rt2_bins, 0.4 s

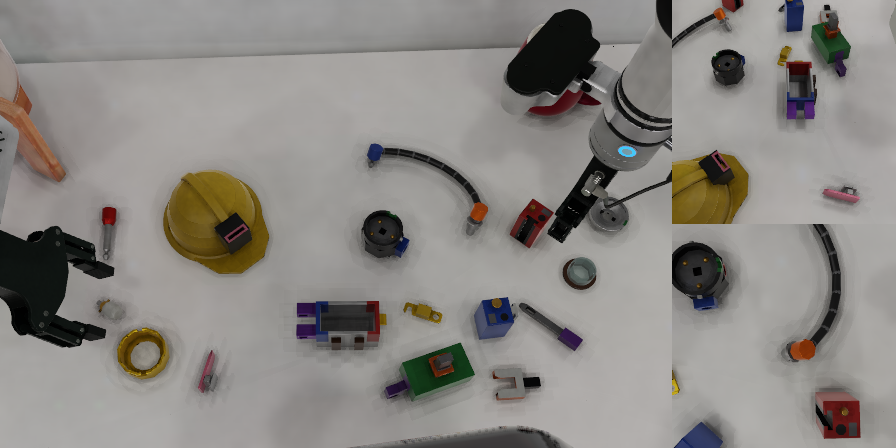R 401 -263 95, 1 0 -100, 69 -73 1, 46. L 341 207 162, -6 -49 -87, -99 12 0, 51. Camera 98 21 775, 43 -5 -90, -12 -99 0

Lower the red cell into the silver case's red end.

0 129 130 127 128 128 128 68 128 128 128 128 128 128 41
